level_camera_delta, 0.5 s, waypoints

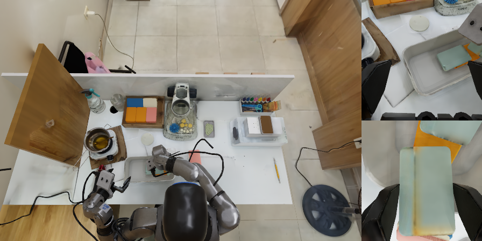R -40 970 146, 23 95 -20, -28 26 92, 54. L -243 853 93, 35 60 72, 92 -8 -38, 82. Camera 1037, 1 93 37, 100 -1 0

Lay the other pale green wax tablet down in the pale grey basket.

R475488499501516532490 L500500500500500500501
